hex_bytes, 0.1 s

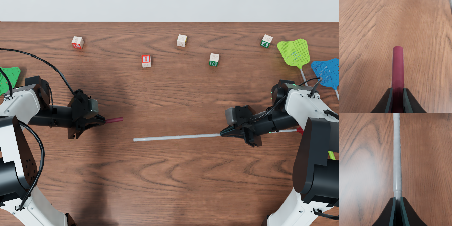R 144 790 286, -82 56 -5, -6 0 100, 7. L -214 794 329, 80 59 13, 20 -5 -98, 12. Camera 893, -2 91 41, 100 2 0

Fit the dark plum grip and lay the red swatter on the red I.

800800800800800800FB881780D8127A5801829EAE
